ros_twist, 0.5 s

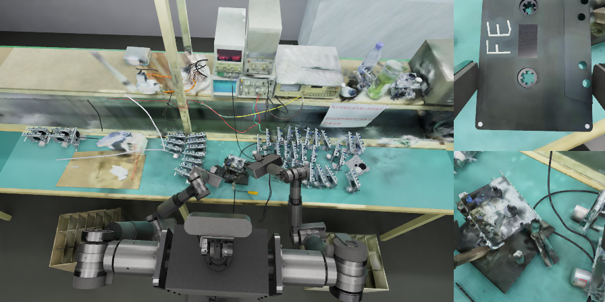R 526 -125 198, 61 40 -69, 55 -83 0, 80. L 463 68 111, 43 -21 -88, -41 -91 2, 63. Camera -120 -31 1351, 51 3 -86, 6 -100 0

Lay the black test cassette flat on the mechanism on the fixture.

right_twist: {linear: {x: 0.000, y: 0.000, z: 0.000}, angular: {x: 0.00, y: 0.00, z: 0.00}}
right_gripper: {position: 0.080}
left_twist: {linear: {x: 0.053, y: -0.040, z: 0.055}, angular: {x: -0.03, y: 0.05, z: -0.63}}
left_gripper: {position: 0.052}
